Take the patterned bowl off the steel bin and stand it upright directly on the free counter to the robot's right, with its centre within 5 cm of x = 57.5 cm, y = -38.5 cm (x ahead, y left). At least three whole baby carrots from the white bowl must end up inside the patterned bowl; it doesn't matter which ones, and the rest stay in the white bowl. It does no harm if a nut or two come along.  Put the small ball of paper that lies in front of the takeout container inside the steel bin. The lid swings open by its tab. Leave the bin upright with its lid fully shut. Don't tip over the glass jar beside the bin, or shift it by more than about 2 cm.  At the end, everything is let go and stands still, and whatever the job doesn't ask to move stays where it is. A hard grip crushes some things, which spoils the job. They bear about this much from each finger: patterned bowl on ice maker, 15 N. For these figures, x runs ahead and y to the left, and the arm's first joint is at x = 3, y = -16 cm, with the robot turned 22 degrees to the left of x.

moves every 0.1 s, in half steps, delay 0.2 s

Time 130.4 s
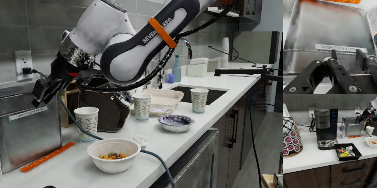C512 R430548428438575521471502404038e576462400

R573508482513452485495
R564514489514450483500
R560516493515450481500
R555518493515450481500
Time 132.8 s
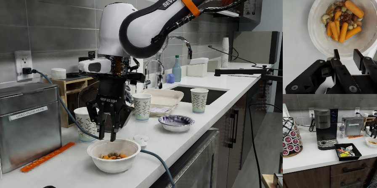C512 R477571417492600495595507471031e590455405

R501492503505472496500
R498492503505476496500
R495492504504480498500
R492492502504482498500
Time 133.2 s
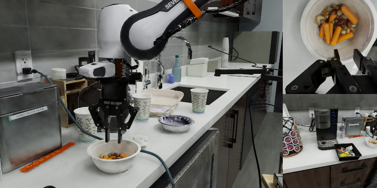C512 R481572417497600498599502484031e590455405

R490492501503484499500
R488492500503486499500
R489492498502486501500
R487492499500490500500
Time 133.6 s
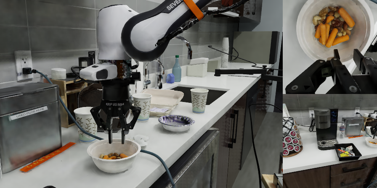C512 R483573417500600500600500491031e590455404

R484490500499492502500
R483490502498494503500
R480490502498496503500
R480490502
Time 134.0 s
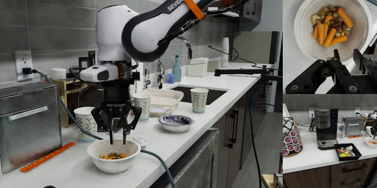C512 R484573417501600501600499494031e590455404

R480490502
R480490502
R483492502
R487496499
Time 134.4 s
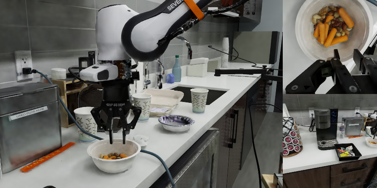C512 R483572417501600501600500495031e590455404

R492500498
R497504498
R501504498
hold
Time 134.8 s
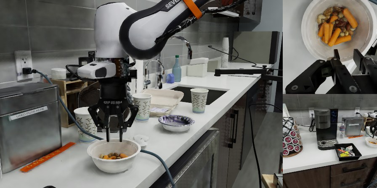C512 R481571417500600501600501496031e589456405

hold
R501498498
R501496498
R501496498
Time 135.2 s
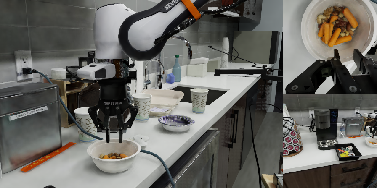C512 R481572417500600500600500495031e589456405

hold
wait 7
R489510515502498501492
R475520527502496501492
R460536542502496501494
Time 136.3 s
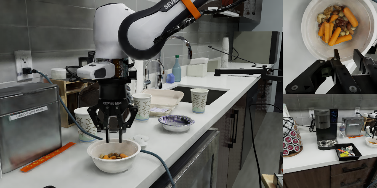C512 R481572417500600500600500495029e588456406

R446550550
R447562543
R450570534498496499500
R463570520
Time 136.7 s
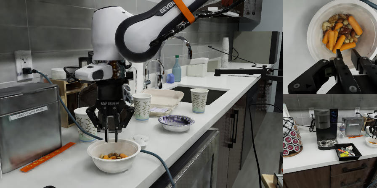C512 R477575423500600501600500497023e585459409

R471570511
R476560505
R477552503
R480546502504502505500
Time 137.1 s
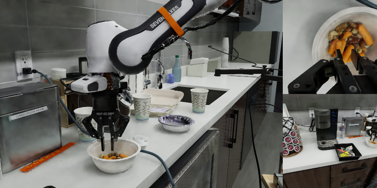C512 R475584425502600499600498499023e580464415

R482542503504502505500
R482534503504504505500
R483526502501504505500
R485520503501504505500
